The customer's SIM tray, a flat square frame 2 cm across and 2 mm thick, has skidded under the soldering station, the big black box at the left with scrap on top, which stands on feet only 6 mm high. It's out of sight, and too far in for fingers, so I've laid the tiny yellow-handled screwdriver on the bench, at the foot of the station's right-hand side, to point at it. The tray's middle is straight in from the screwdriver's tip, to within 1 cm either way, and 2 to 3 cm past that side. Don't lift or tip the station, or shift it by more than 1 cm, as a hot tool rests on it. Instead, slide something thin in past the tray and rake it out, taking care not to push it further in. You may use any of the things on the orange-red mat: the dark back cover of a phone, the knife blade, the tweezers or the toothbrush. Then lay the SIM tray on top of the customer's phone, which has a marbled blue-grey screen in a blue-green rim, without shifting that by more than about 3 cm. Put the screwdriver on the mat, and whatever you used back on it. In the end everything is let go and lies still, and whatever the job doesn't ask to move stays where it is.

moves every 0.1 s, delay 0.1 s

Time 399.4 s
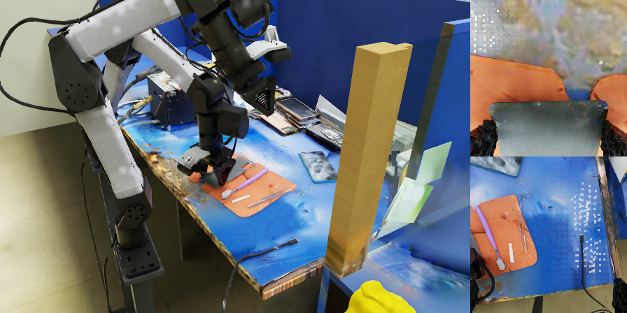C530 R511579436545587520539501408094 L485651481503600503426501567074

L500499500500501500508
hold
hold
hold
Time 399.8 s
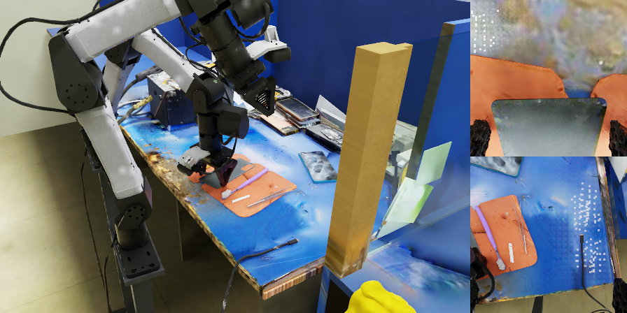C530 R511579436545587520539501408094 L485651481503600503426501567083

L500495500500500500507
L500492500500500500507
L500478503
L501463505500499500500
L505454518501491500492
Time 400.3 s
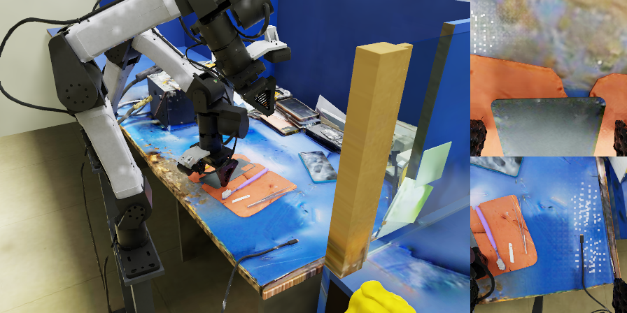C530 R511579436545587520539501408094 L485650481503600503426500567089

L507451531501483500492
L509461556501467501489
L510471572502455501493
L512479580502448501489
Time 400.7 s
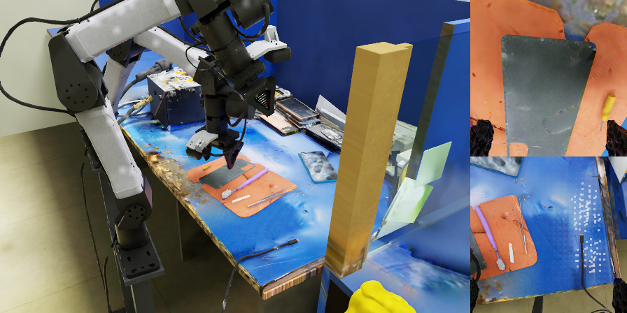C530 R511579436545587520539501408094 L490641494502600504412500547076

L514483580502445501493
L516485578502444500490
L516490577502443501493
L513499576502443504490
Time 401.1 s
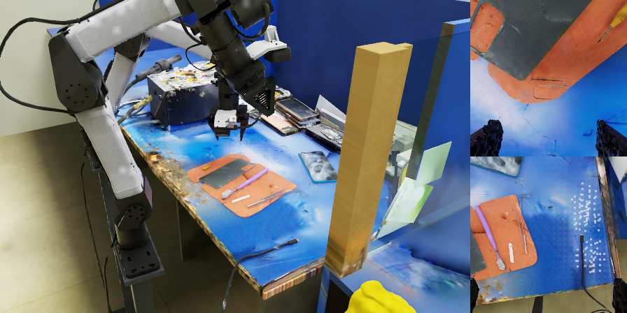C530 R511579436545587520539501408094 L497636517502600505400502499065

L511505576502442506493
L510505575502442507490
L510503575501442506493
L508502574501443506493
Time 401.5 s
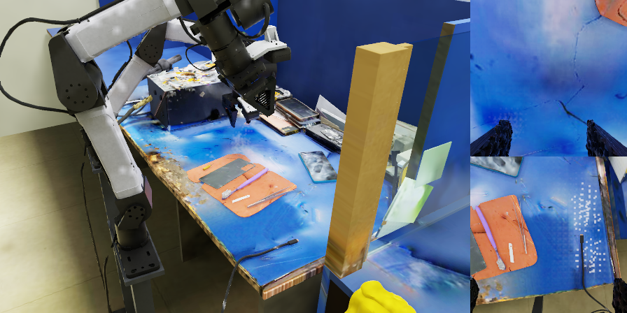C530 R511579436545587520539501408094 L504637544499600506417502444052

L503504571500443505500
L493505544499460506500
L483506516498476508500
L477503495497489511500
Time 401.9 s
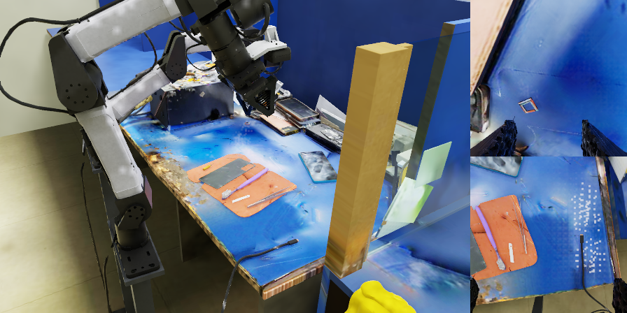C530 R511579436545587520539501408094 L511637568501600507454506411047

L484500488497495508500
L487500490498497507500
L489500492498498506500
L489500493498499506500
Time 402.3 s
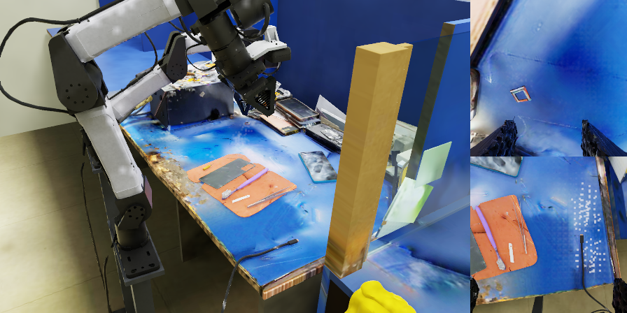C530 R511579436545587520539501408094 L509637567498600506460504408047

L487502493497500507500
L485505494497500508500
L484504494497500508500
L485502495498500507500
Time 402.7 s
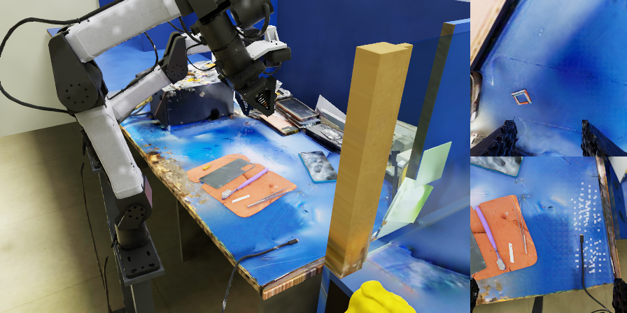C530 R511579436545587520539501408094 L509637567498600506461505408047

L485499495498500507500
L485498495498500507500
L485499495498500507500
L484502498497500506500
L483506502496500506500
L481515511495499505500
L484518521495498502500
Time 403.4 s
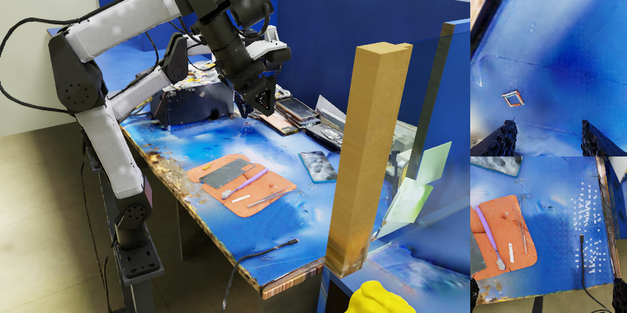C530 R511579436545587520539501408094 L507641566493600504461501408047

L490519528495498497500
L501514534497498491500
L512510529499499487500
L524507523502501483500
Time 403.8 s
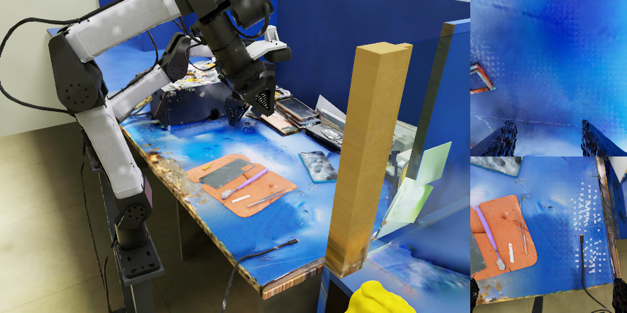C530 R511579436545587520539501408094 L496650570479598495466488407047

L531506518504502481500
L534507517505502481500
L534508516505502481500
L534509516505502482500
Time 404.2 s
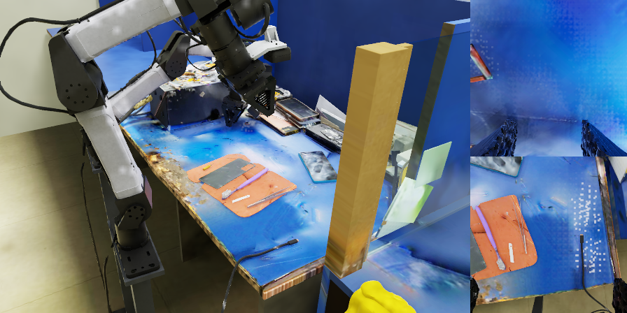C530 R511579436545587520539501408094 L494651571479598494467487407047

L534509516504502482500
L534508516504502482500
L534508516504502482500
L534508516504502482500
L534508516504502482500
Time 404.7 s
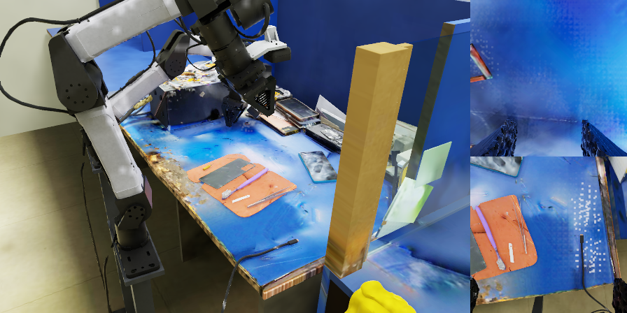C530 R511579436545587520539501408094 L494651571480598494467487407047

L534508516504502483500
L534508516504502483500
L534508516504502483500
L534508515504502483500
L534508515504502483500
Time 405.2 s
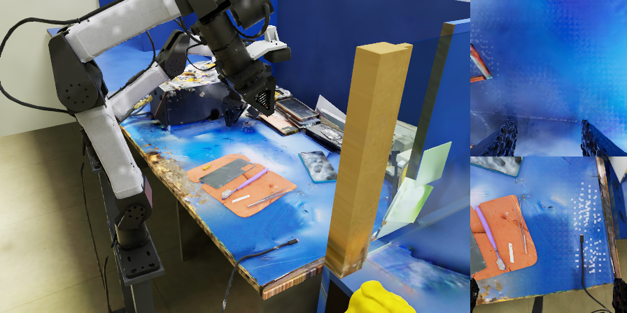C530 R511579436545587520539501408094 L494651571480598494466487407047

L534508515504501483500
L534508515504501483500
L534508515504501483500
L500500500500500500500
hold
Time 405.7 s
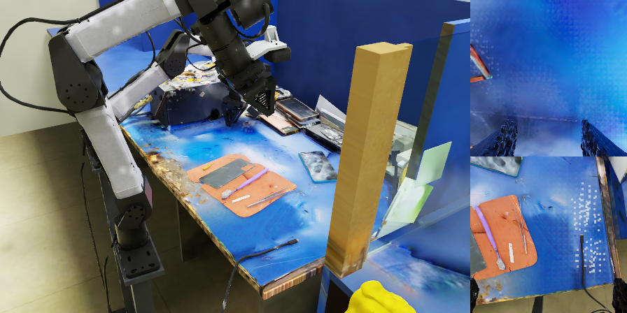C530 R511579436545587520539501408094 L494651571480598494466487407047

hold
L504501503
L506502504501500497500
L508502504502500496500
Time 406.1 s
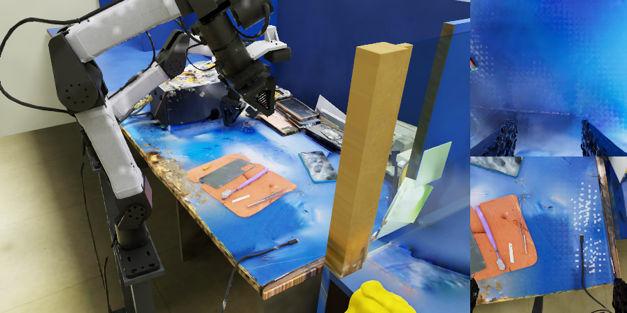C530 R511579436545587520539501408094 L492650571477597492466485407047

L508502504502500496500
L508502504502500496500
L509501505502500496500
L509501504502500496500
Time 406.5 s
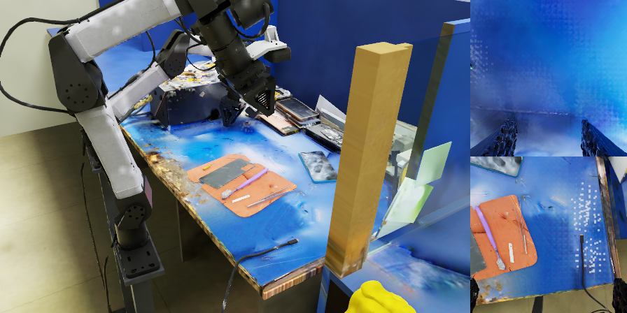C530 R511579436545587520539501408094 L492651570476597492466484407047

L510500504502500495500
L512499504502500495500
L515496504503500493500
L518493503503501492500
L519490503503501491500
L522488504503501490500
L524487504503502489500
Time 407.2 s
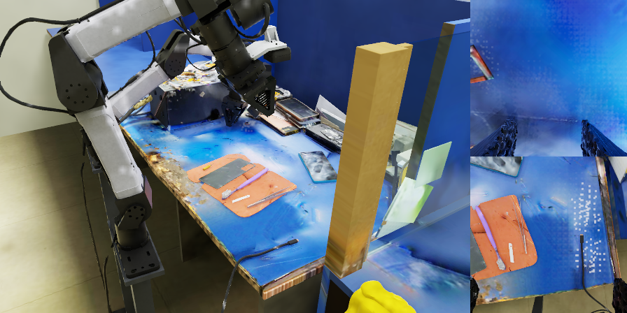C530 R511579436545587520539501408094 L495651572481598494465488407047

L525487505504502489500
L525490505503503489500
L526491505503504489500
L527492505503504489500
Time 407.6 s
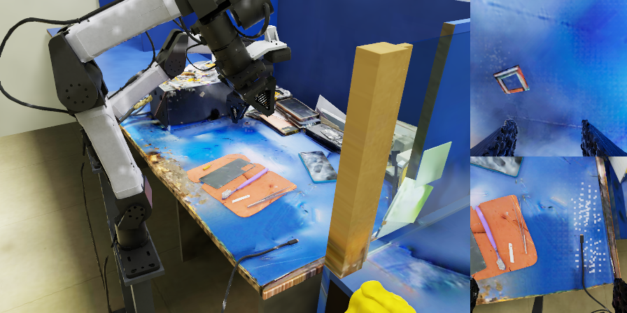C530 R511579436545587520539501408094 L501648574491600497464494407047

L526495505503504489500
L521499503502504492500
L517501502502504494500
L513501500501503496500
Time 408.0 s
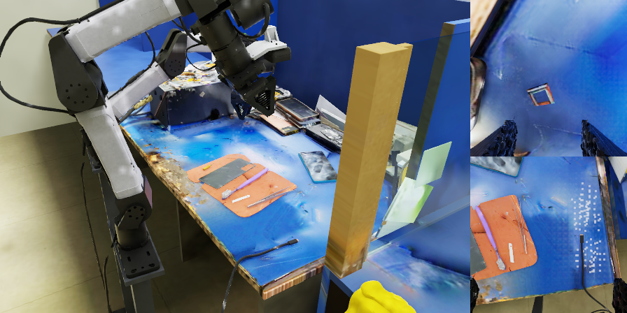C530 R511579436545587520539501408094 L506646576500600500462500407047

L510501499501503497500
L509501499500502497500
L507501498500502498500
L507501498
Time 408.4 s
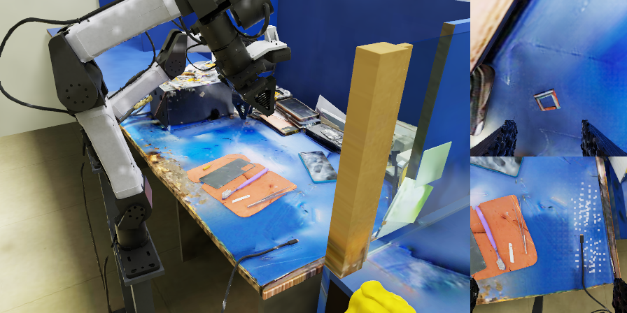C530 R511579436545587520539501408094 L508646576501600501462502408047

L506501498
L505501498
L503501497
L503500499
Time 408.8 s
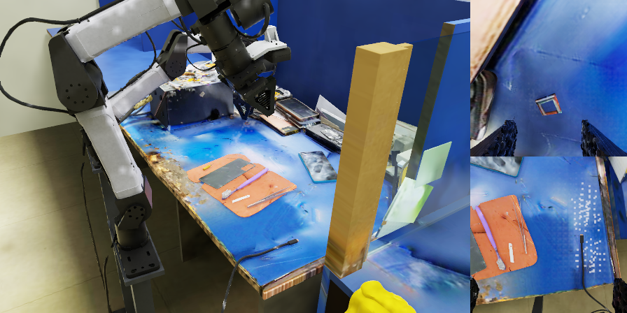C530 R511579436545587520539501408094 L509646576502600501461502408047

hold
hold
hold
L498500500
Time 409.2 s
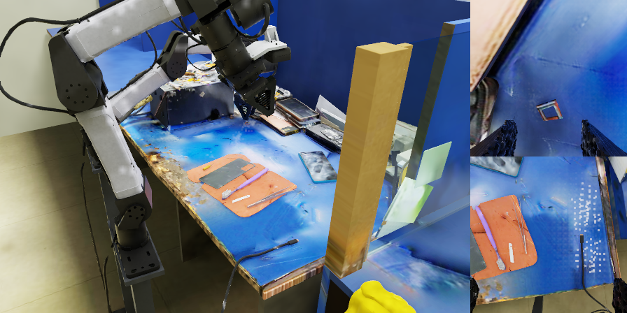C530 R511579436545587520539501408094 L510646576503600501460502408047

L498500500
L498500500
L498500500
L498500500
L498500500
hold
L497501500
L497502501500499501500
L496504502499497500500
L497504505499496499500
L496506505499495499500
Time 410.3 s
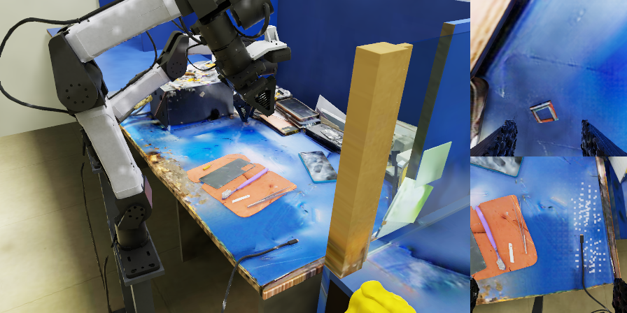C530 R511579436545587520539501408094 L508649575500600500460500408047

L500502506500495498500
L502500507501495497500
L503500508501495496500
L503503508501495496500
